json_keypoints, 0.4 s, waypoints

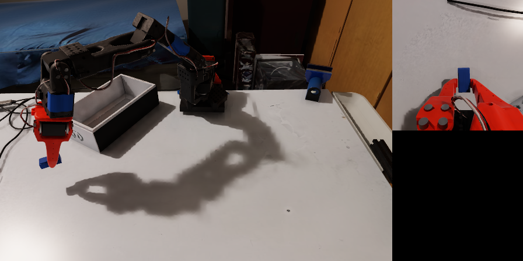R 230 227 57, 27 24 -93, 48 -87 -8, 15. Camera -28 503 362, 7 -76 -65, -100 -7 -3
{"arm": {"points": [197.2, 198.1, 168.8, 221.6, 241.7, 58.3, 238.5, 211.3, 55.5]}}

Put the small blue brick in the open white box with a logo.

{"arm": {"points": [202.2, 144.8, 202.9, 232.4, 175.6, 90.5, 239.3, 156.9, 89.0]}}
